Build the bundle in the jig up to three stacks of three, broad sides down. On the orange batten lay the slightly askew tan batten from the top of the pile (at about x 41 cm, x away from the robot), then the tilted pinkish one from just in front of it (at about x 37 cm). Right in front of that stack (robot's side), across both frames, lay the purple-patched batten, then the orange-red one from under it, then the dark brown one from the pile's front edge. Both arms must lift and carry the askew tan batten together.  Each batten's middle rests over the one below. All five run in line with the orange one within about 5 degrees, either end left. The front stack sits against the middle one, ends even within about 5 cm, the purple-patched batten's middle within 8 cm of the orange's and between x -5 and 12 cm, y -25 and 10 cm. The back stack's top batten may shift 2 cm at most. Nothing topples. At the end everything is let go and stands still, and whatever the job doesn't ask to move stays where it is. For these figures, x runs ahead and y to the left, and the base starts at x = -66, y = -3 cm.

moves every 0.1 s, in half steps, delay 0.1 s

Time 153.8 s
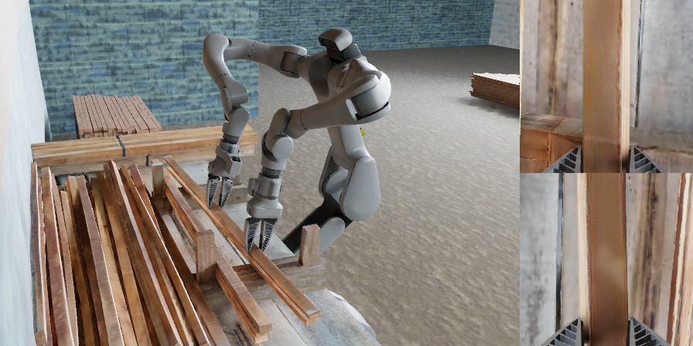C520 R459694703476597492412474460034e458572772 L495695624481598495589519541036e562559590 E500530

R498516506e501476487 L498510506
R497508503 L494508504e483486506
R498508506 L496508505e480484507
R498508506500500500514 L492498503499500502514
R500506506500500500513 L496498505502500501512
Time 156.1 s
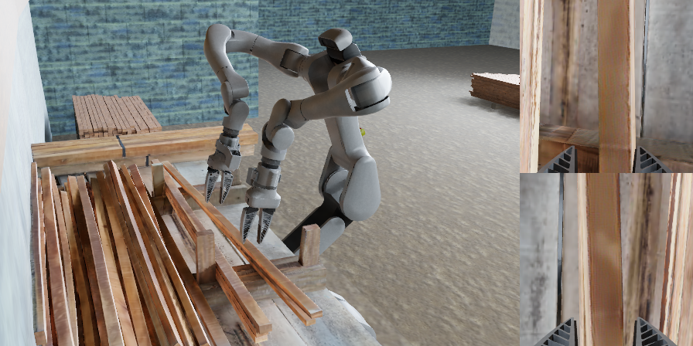C520 R458687708475596492412473460045e460563776 L492687629477597496588523541045e561554591 E500530

R416458538494502509493e527460573 L417462530491502518500
R403464529493502508500 L417488532492502514500
R397472528494502509500 L410498527492500516500
R395476528494504509500 L407500528492502516500
R393476527493504506500 L405500529490502515500e412502545
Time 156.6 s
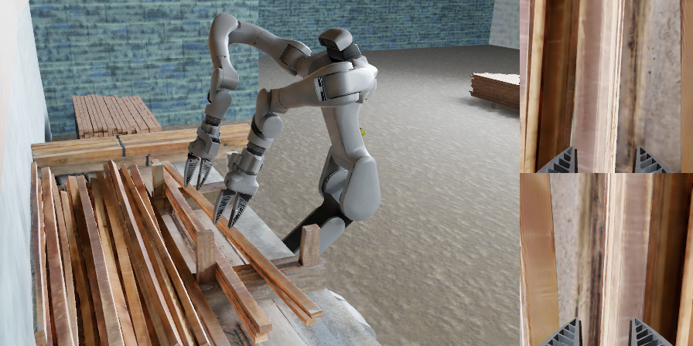C520 R435679719468594490414467462037e466556793 L468678637459591490583541538045e545551597 E500530

R393476527493502506500 L401498532492500516500e414500550
R391474526494502509500e521508540 L393492538493502519500
R393476527494502509500e515514534 L396494536493502519500
R399484533495502507500 L399496538493502517500
R402492530495502507500 L404504536494502515500
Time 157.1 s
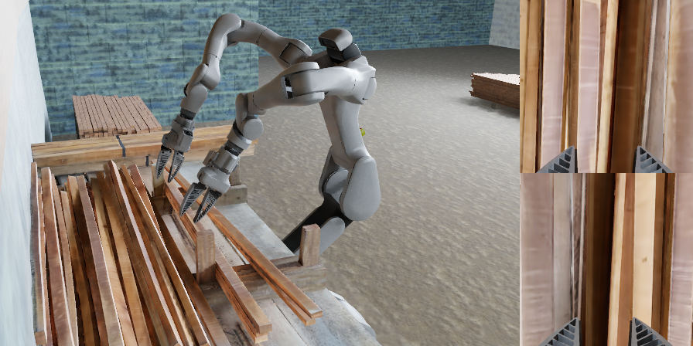C520 R408675727462592488415460465038e470556802 L441675644444581484574558534045e526553608 E500530

R404496525495502507500 L408510533494502515500
R415510525498500506500 L411514530494502515500
R421520525499500504500 L416518529496502516500e451530554
R427526523499500504500e490538498 L421520527497500514500e455530553
R429526522499500504500e489542496 L423518526495500513500
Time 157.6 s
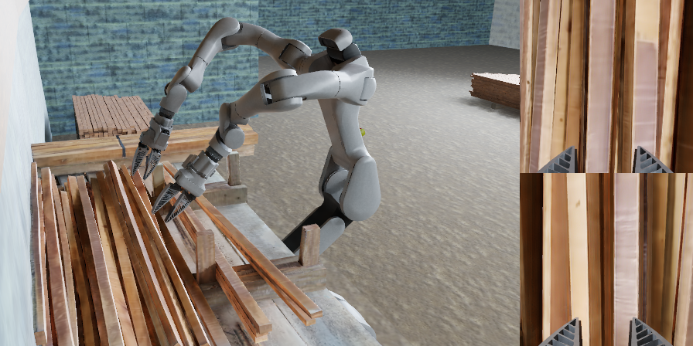C520 R384675734456589486417454468038e470560803 L418677650434572481566569530045e513560620 E500530

R447534514 L444516521496502509500
R458536507497500501500 L463512518498502506500
R472536495 L482508508
R482538491 L496504505
R492530488
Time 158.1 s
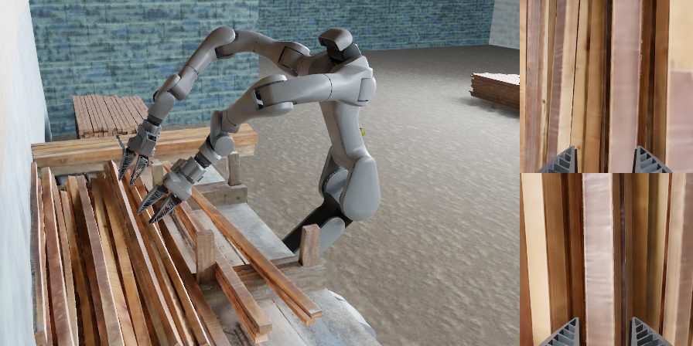C520 R372682738454588485418452470038e467568801 L407680654429567479562573528045e507565627 E500530

R495522490
R497510490
R501504492
R503500493
R503500493
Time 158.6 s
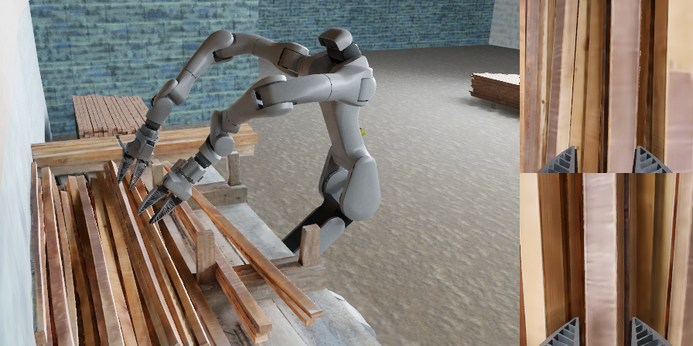C520 R371686737454588486418452469038e466570799 L408680654429568479562573528045e507565627 E500530

R502500494
R501500496
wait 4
R500502500
R498504499
R496508499 L498500499
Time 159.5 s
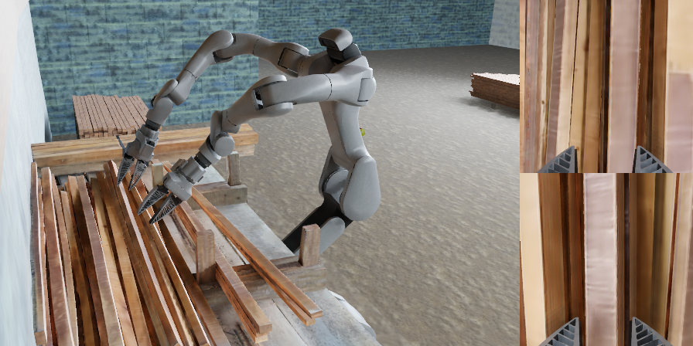C520 R371686736455588485418452469038e466571798 L407680654429568479562573528045e507565627 E500530

R494512500
R492514499 L500498500499498502500
R492512499502500501500
R496508500 L503502497
R496508500
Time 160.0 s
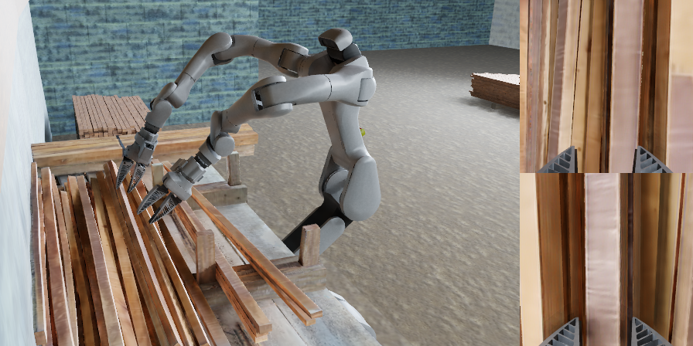C520 R370689736455588485418452469038e465572797 L407680654429567479561574528045e507566627 E500530

R493508502
R492508499
R492506499
R496504500
R497504501
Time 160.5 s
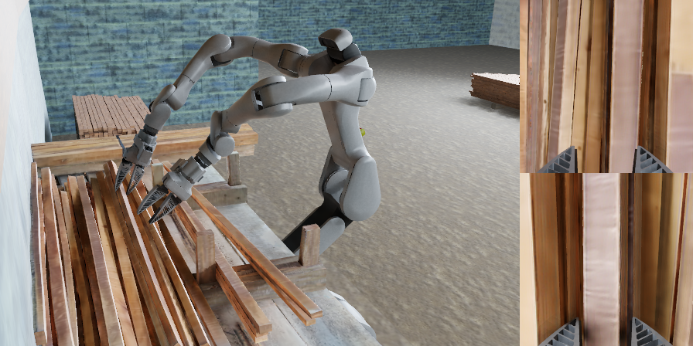C520 R369691736455588485418452468038e464574796 L407680654429567479561574528045e507566627 E500530

hold
hold
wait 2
R499500502501500498493
R500500500501500498493
R498500499500500500486
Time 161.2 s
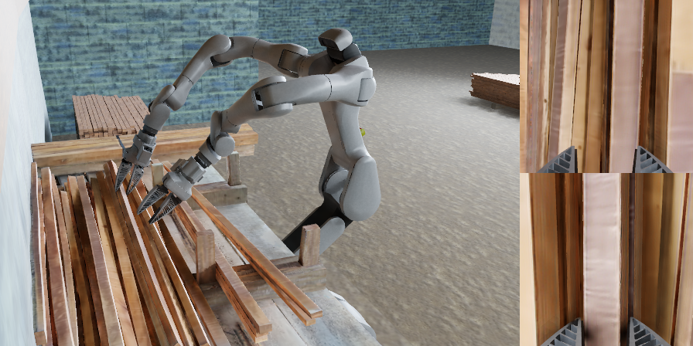C520 R369691736455588486418453468034e464574795 L407680654429567479561574528045e507566627 E500530

R498500499500500500486
R498498499500500500493
R498498499500500500493
R500494500500500500493
R500488500
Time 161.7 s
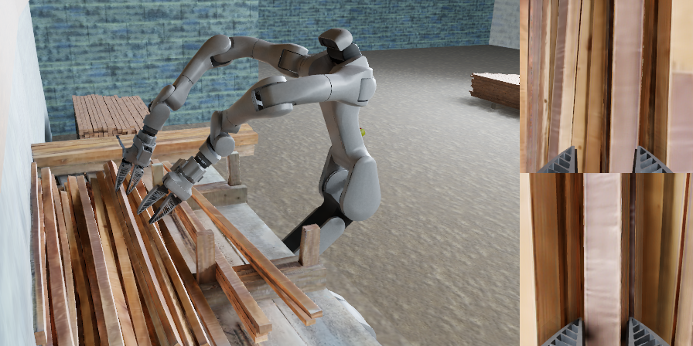C520 R369691736455588486418453468033e464574795 L407679654429567479561574528045e507566627 E500530

R502478501502502501490
R506470502504502501490
R505466504506502502490
R505464504506502502490
R504464506
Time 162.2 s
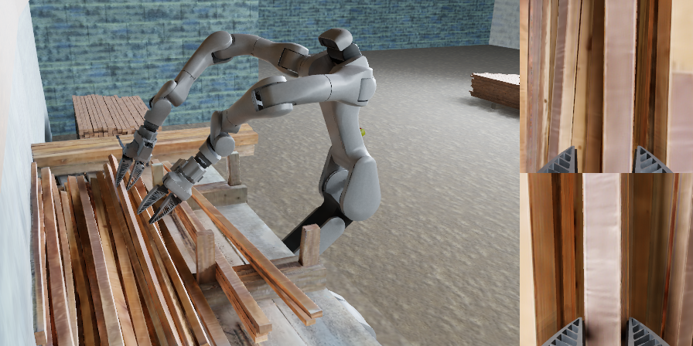C520 R370685735454588488418452468032e465570796 L407679654429567479561574528045e507566627 E500530

R504464506506500502490
R502472505
R500480504
R500490506
R500496506
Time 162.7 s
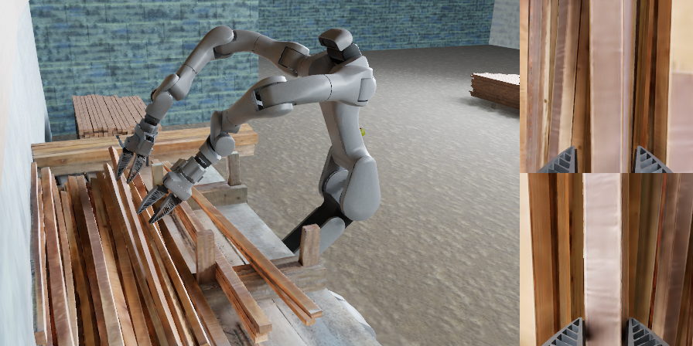C520 R371679735453588489419452467032e465566796 L407679654429567479561574528045e507566627 E500530

R500498506
R500500506
R500500506
R500500506
R499498504
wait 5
L492506499
L486512497
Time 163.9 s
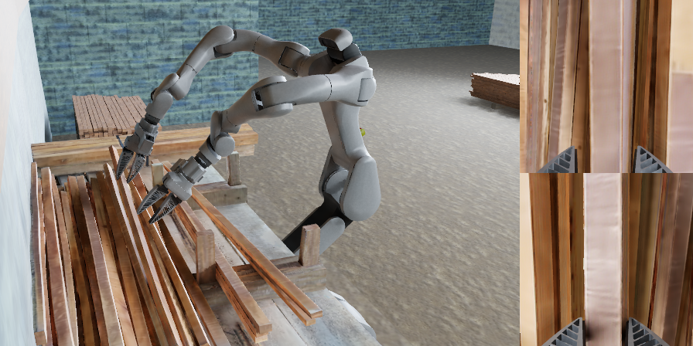C520 R371679736453588490418453467032e465566796 L407680653429567479561574528045e507566628 E500530

L479516494
L477516498
L479514498
L485510500
L487508501
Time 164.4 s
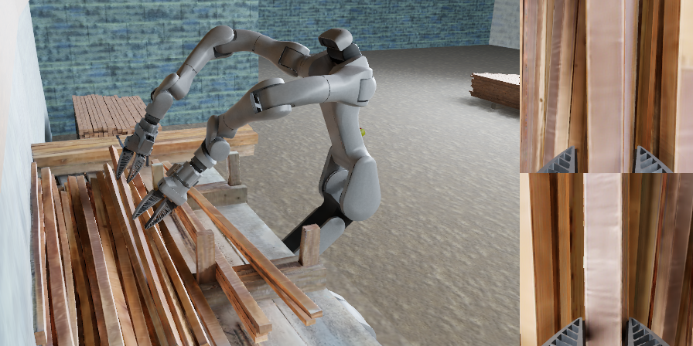C520 R371679736453588490418453467032e465566796 L404683652429567478561574528045e506568629 E500530

L487506501
L487506501
L487506501500504500500
L490506503
L489502502
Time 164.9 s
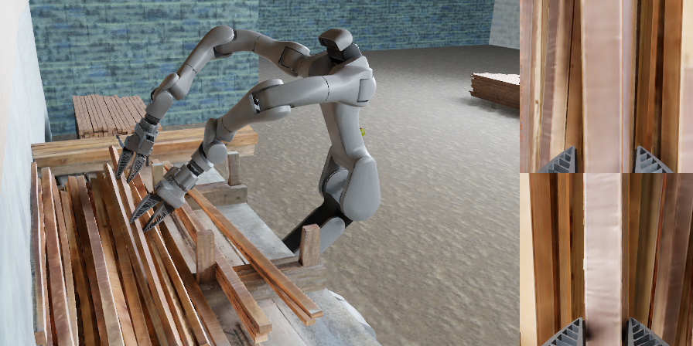C520 R371679736453588490418453467032e465566796 L402686651429568479562573528045e505569631 E500530

L487502501
L490502503501500503460
L494500504501500503460
L496498505500502500470
L497498503500502500470
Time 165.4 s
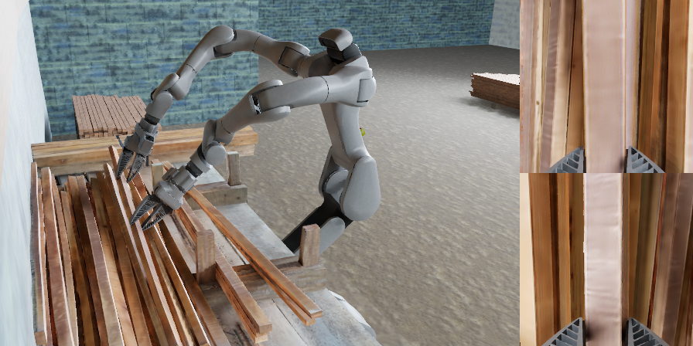C520 R370679736453588490418453467032e465566796 L400686651429567479561574528031e505569631 E500530

L497498503500500500470
L497498503
L497498503
hold
hold
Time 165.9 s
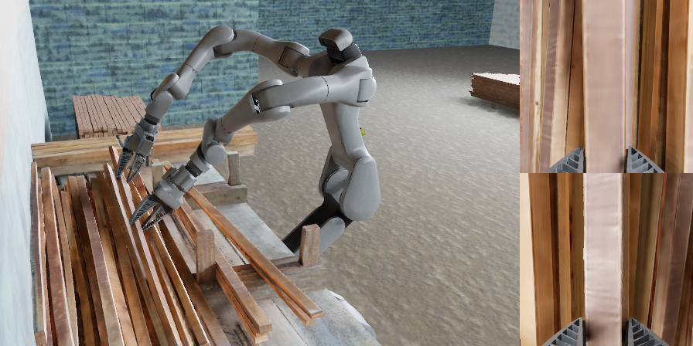C520 R370679736453588490418453467032e465566796 L400686651429567479562574528031e505569631 E500530

R501500498500500500516
R501500498500500500516
R501500498500500500512
hold
hold
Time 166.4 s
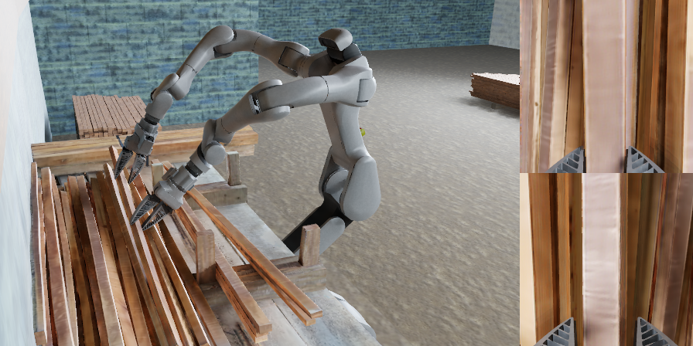C520 R370679736453588490419453467046e465566796 L400686651429567479562574528031e505569632 E500530

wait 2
R506492502 L500496500
R510484502 L500492500
R517466507 L504484500
R523454511 L506478500497500497490
R523440507 L508464501497500492490
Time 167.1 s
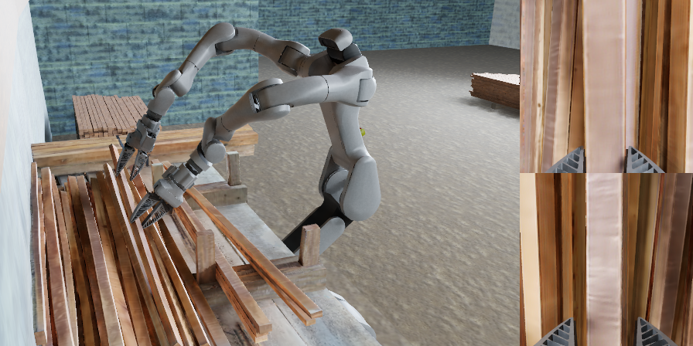C520 R373674736453588490419453466046e467563798 L401684652430568479562573528031e505567632 E500530

R520432504 L509454504496500488490
R520430497499500504500 L512442507499500480490
R524432494496500505500e524482531 L517434511501500475490
R530442490493500506500e525492536 L521428517504500474490
R533446487493500506500 L528432522505498470490
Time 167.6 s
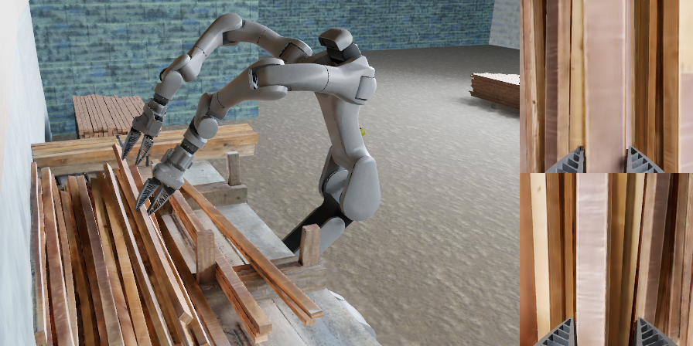C520 R380659735451587489420451467046e472556804 L406674654443580479574560528031e507554636 E500530

R533448487493498506500 L535434525508498469490
R532450489493498508500 L538432524507498471490
R528450489494500509500 L551434529509496471490
R525448491495500507500 L563436538509496471490
R525458491494500504500 L577452539510496474490
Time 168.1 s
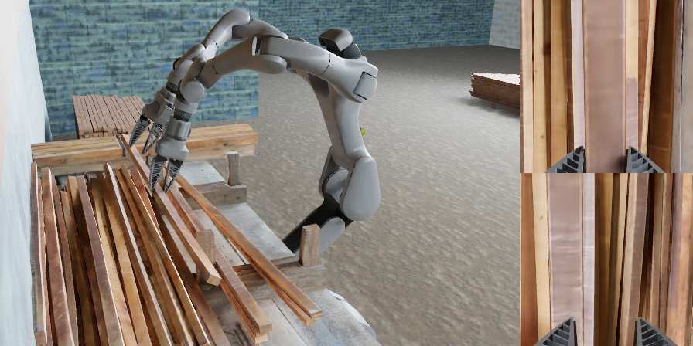C520 R388646731446583483423444469046e478554811 L420660663470594486588533535031e510538645 E500530

R524468492494500504500 L587466541510494476490
R524484494494500504500e515516521 L596490540509494478490
R521492495494500504500e512520520 L597510538507494481490
R513494494 L593534532505496487490
R508494497 L584546527504498491490
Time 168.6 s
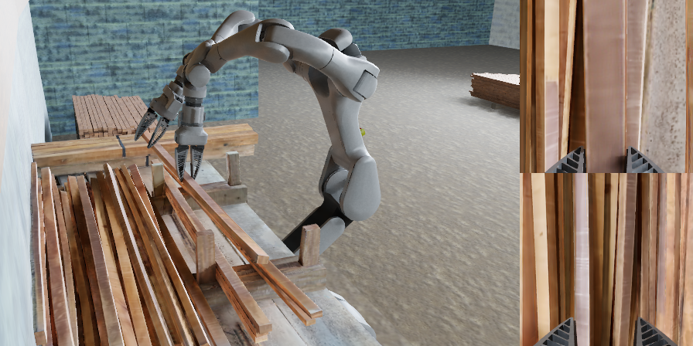C520 R393641729444580479425440471046e482555815 L442656674489599494591513540031e514532647 E500530

R504494500499500502500 L579556524503498493490
R503494499 L571556521502498494490
R503496499 L555544513e499500502
L538532508501500496490e504486517
L508508507
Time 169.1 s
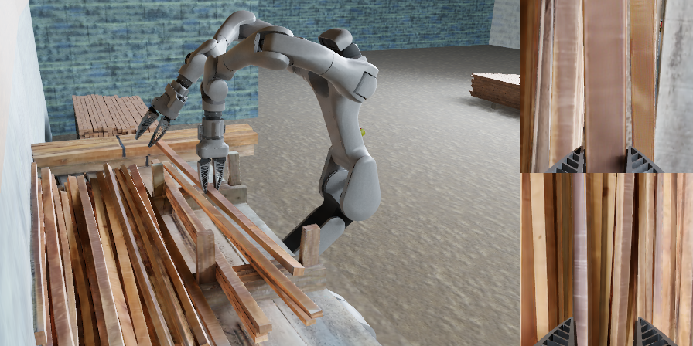C520 R394639728443579479426439471046e482555816 L459668679494600496590507542031e513535642 E500530

L502500505
hold
L504502501
hold
hold
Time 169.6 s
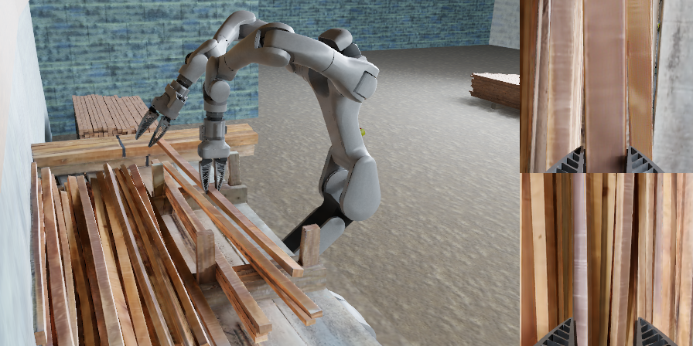C520 R394639729443579479426439471046e482555816 L459668680494600496591507542031e513534643 E500530

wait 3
L509512504
L519524507
L534542513
L541556516e489514511
L537550515e490510513
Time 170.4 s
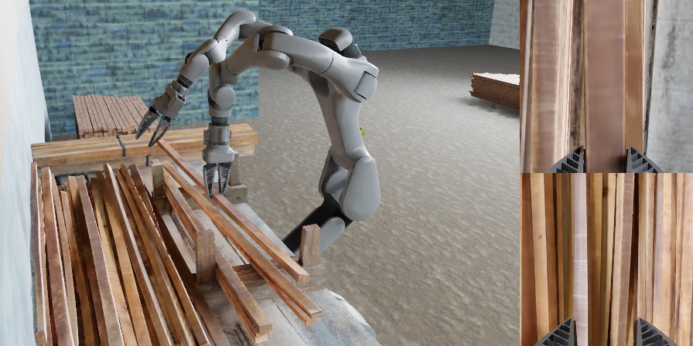C520 R394639728443579479426439471046e482555816 L465676682494600496590507542031e512536643 E500530

L521542513
L512544509
L517544507
L512530507
L507524505
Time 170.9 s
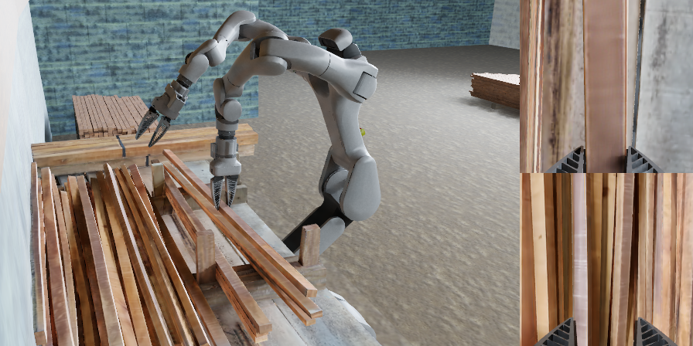C520 R394639728443579479426439471046e482555816 L468685683493600496590508542031e509540644 E500530

L504522501
L500520500
L496516500
L492514499
L492512499
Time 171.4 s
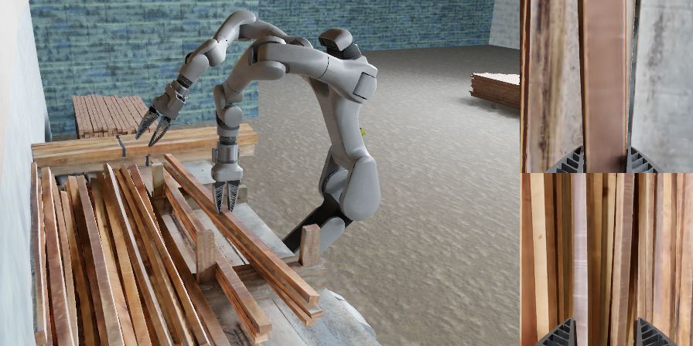C520 R394639728443579479426439471046e482555816 L469690684494600496590507542031e508543645 E500530

L494512500
L496510500
L496508499
L494508498
L494506500500500500514
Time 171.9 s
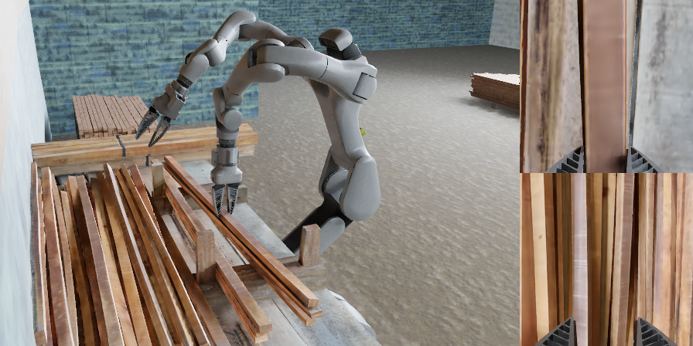C520 R394639728443579479426439471046e482555816 L469692684494600496590507542031e507545645 E500530

L494502500500500500507
L496500499500500500507
hold
hold
hold
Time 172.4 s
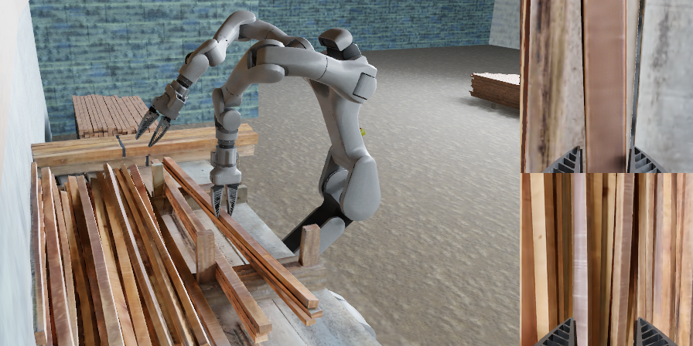C520 R394639728443579479426439471046e482555816 L468692684494600497590507542036e507545645 E500530

hold
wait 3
L502494501
L502486501
R501504496 L504468495
R504506491499500502500 L507454488
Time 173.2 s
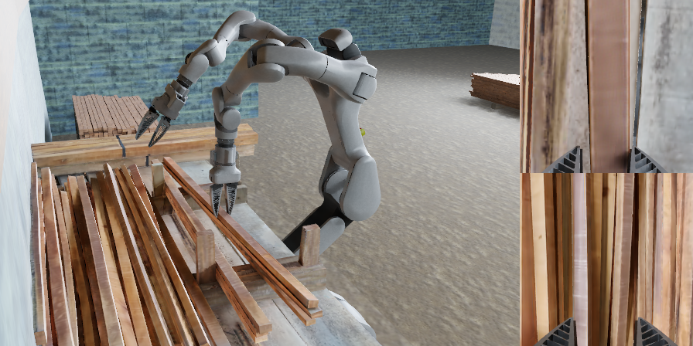C520 R394639728442579479426439472046e482555816 L468690684494600497590507542037e508544644 E500530

R512522475497500503500 L503450465498500506507
R521536459 L497454443496500509507
R530556445499498502500 L485466419495500513500
R534566436499498504500 L469476404493502517500
R539576434499498504500 L463484404496502516500
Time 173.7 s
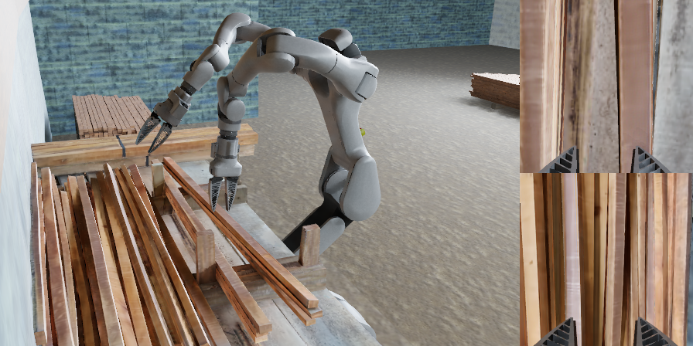C520 R397643717438575475430434474046e476558810 L466681670487599493590515541042e515536635 E500530

R540578432499498504500 L460488405496502516500e536504430
R542580431499498502500 L461492403496500516500e536510430
R542580431499500502500 L467498399495500513500
R538578431499500504500 L464496400495500513500
R540578432499498504500 L459492407496500516500
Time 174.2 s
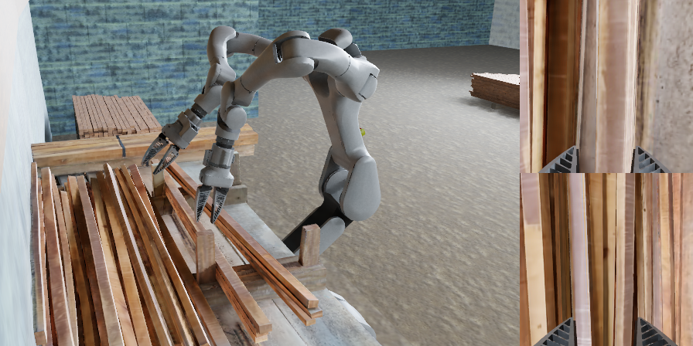C520 R404656698434570472434428477046e464569793 L455679644473596488588529537042e523537620 E500530

R540574432499498504500 L462496412496502516500e537514450
R537568433499498504500e483548418 L462502416497502514500e534520453
R536566435499498504500e488538420 L469516421500500511500
R532554431496498505500 L468522427500500511500
R531552437497498503500 L468524434497500512500
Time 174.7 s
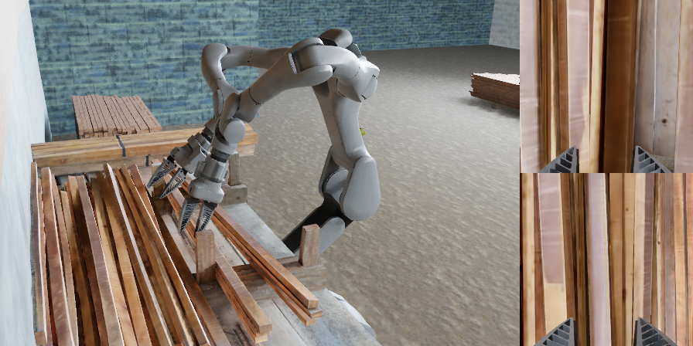C520 R412671679430564470439424479046e458583773 L444681619460591485584542534042e530541610 E500530

R530550439497500503500 L471524437498500510500
R524540456 L479518455499500508500
R521532469498498499500e502504462 L486512471
R510516485e499490480 L492506486
R499500491 L497502497
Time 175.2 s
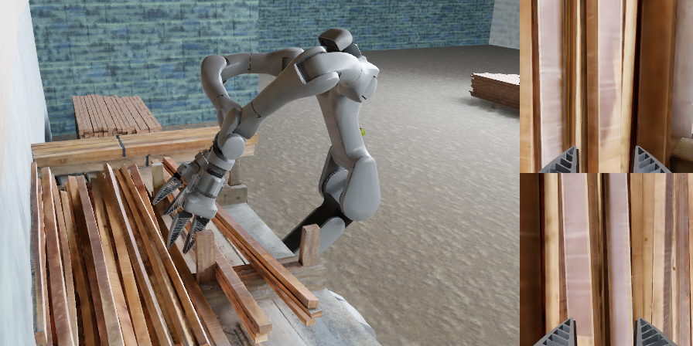C520 R417679670429563468440423479046e459591763 L439684608455588483581548533042e531545607 E500530

R497500497
hold
hold
hold
hold
hold
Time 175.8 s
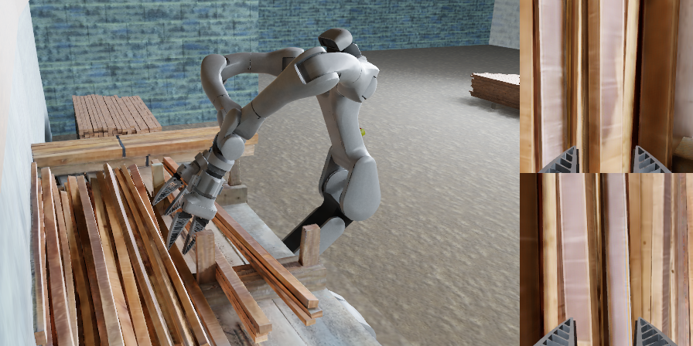C520 R417679669429563468440422480046e459590762 L439685608455588484581548534042e531546607 E500530

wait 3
L496508499
L493516497499502502500
L486526497
Re497482490 L481534495
R499500502e498478488 L481530495
R497494497 L484524496
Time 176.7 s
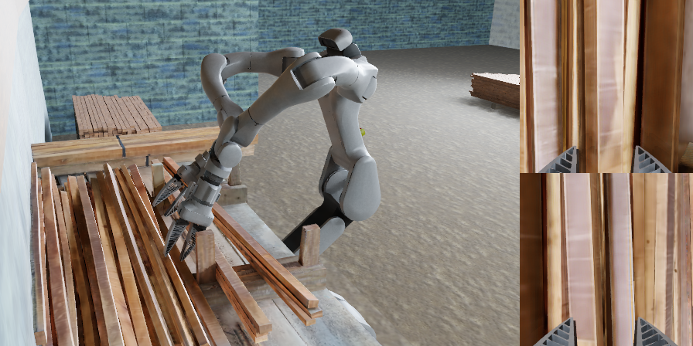C520 R417680669429563468440422480046e459589761 L437690607455588484581548533042e528550607 E500530

R499502502502502501500 L488518497
R501504503 L489514500
L489510500
Re498480493 L492508499
Re499478491 L494504500
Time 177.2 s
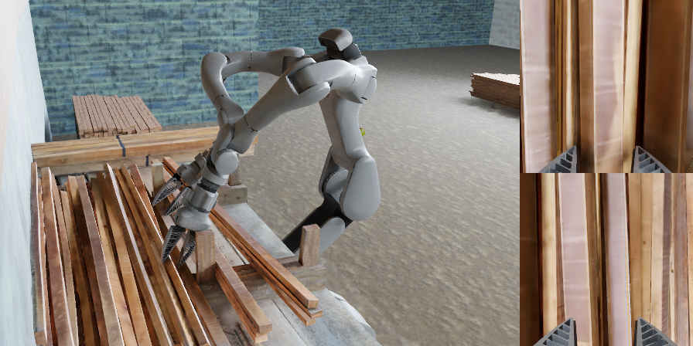C520 R417680670429563469441422480046e459587760 L435695606455588484581548533042e525553608 E500530

R495492496 L494502500
L494498500
L494496500
L494496500497500501493
L496496500497500501493
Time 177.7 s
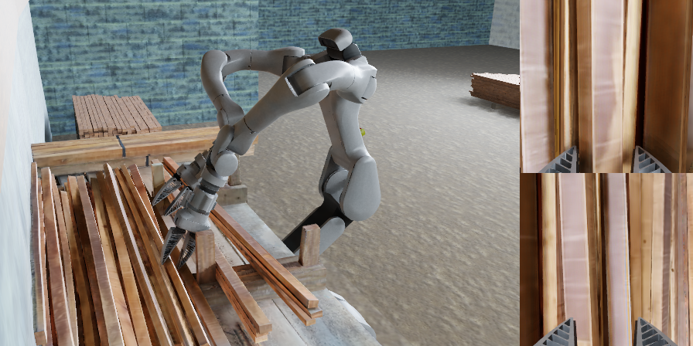C520 R417680669429563469441422480046e458585759 L434695606455588484581548533041e525554608 E500530

L501500498500500500486
L503500499500500500486
L501500498500500500486
L501502498500500500493
L500500500500500500493
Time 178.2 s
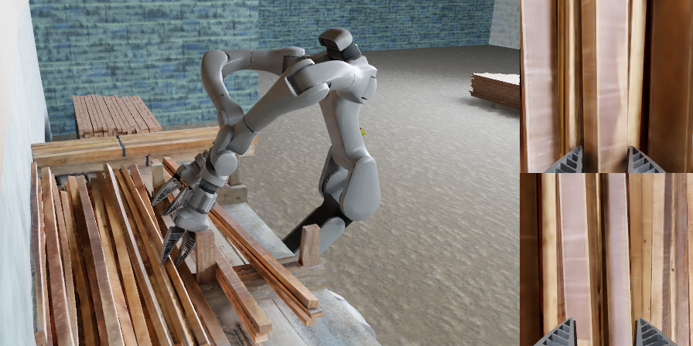C520 R417680669429563469441422480046e458585759 L433695606454587484581549533033e525554608 E500530

L502496501498500499493
L502490501
L502480501
L504472501496500499490
L504468501
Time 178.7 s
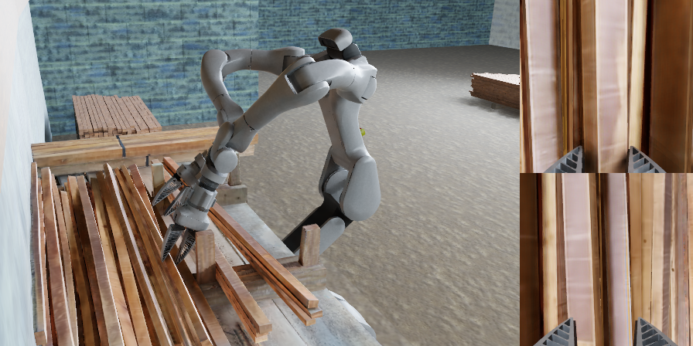C520 R417680669429563469441422480046e458585759 L434692607455587482581549532033e525552609 E500530

L502468501496498499490e509484499
Re500488494 L501476503
Re500486494 L500480500
R500496496 L499482497
L498482499498500499490
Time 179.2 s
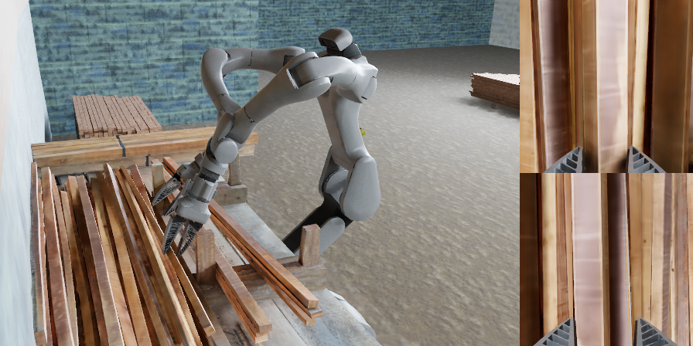C520 R417680669429562469441422480046e458583758 L435687607456588481582548532033e527549609 E500530

L498484499
L500486500
L502486501
L501486503498500499490
L499490502
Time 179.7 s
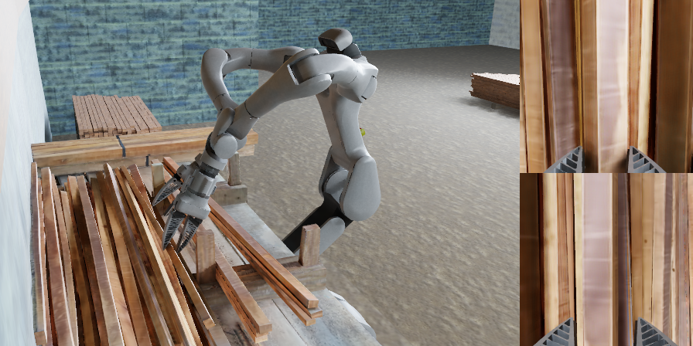C520 R417680669429563469441422480046e458583758 L435684607456588480582548531033e527547609 E500530

L500496500
hold
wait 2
R493506497
R487512495
R482518491
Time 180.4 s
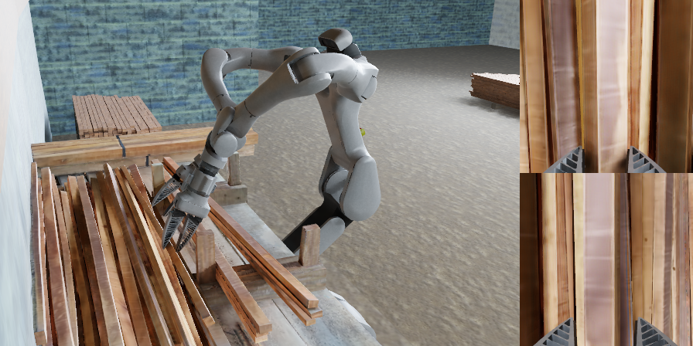C520 R415680669428563469441422480046e458583758 L435683607456587479582548530033e527546609 E500530

R485522490
R487520490
R492514493
R493512495
R493510495e502516505
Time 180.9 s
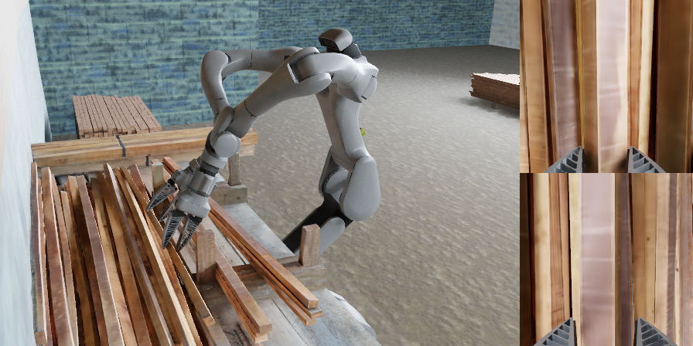C520 R412684668428563469441422480046e459585757 L435683607456588479582548530033e527546609 E500530

R493510495e502518507
R495510496
R495508496
R496504494
R496504494
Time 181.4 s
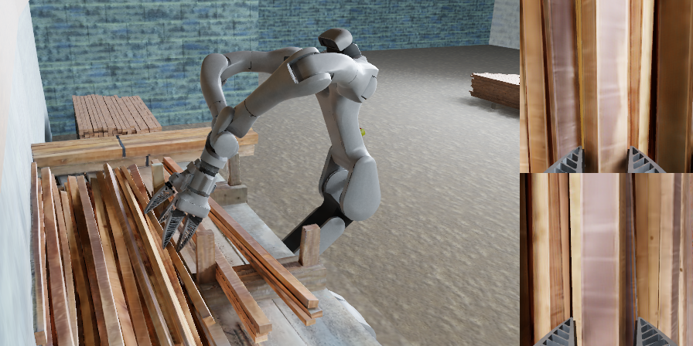C520 R410686667428563469441422480046e459588757 L435683607456588479582548530033e527546609 E500530

R498504495498500499460
R500502496498500499460
R500498496498498499468
R500498496498498499468
R500500496499500502468
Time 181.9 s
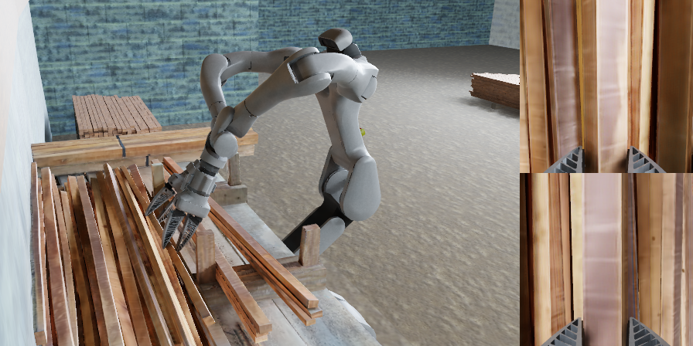C520 R410687667429563469440423480033e459588757 L435683607456587479582548530033e527546609 E500530

R500498496
hold
hold
hold
L501500503500500500515
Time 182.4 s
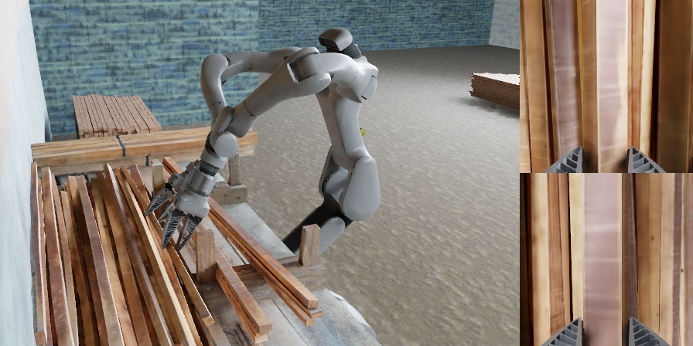C520 R409687667429563469440422480033e459588757 L435683607456587479582548530033e527546609 E500530

L501500503500500500515
L501500503500500500511
hold
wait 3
R500496500 L504492501
R500492500 L507482503
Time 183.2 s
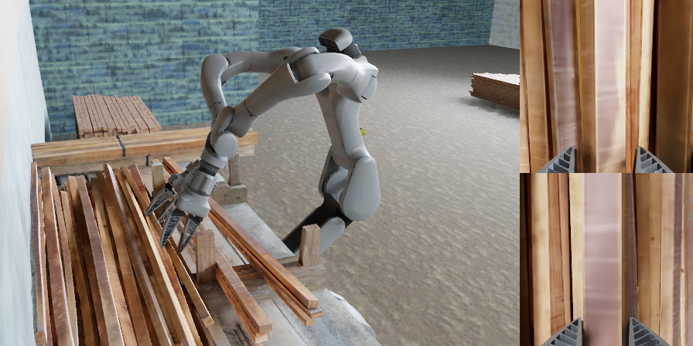C520 R410687667429563469440422480033e459588757 L435683608456587479582548530046e528545609 E500530

R504484501 L515464506
R503478503503500499490 L523450507
R504468506507500494490 L521438506501498498500
R506462507507500492490 L513430505
R506452507507500488490e497444503 L502424505501500496500
